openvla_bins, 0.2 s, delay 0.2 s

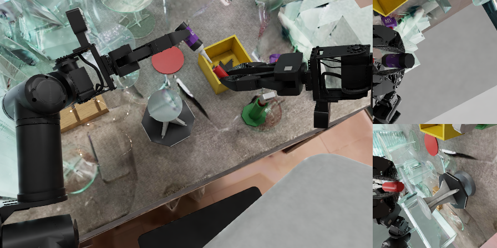R 91 -106 660, -86 -3 51, -41 64 -65, 19. L -6 -194 629, 90 -42 6, 17 22 -96, 27. Camera 836, 0 -30 -95

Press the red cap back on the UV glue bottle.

126 126 127 126 129 127 0 128 128 128 128 128 128 0
